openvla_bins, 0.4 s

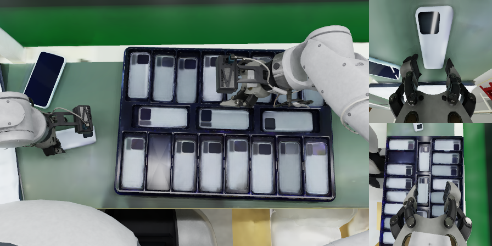R 88 -78 757, -69 14 71, 0 -98 19, 67. L -340 42 900, 2 19 98, 20 96 -19, 63. Camera 900, -3 -19 -98

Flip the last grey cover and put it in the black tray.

128 128 128 128 128 128 143 128 129 133 128 128 128 131
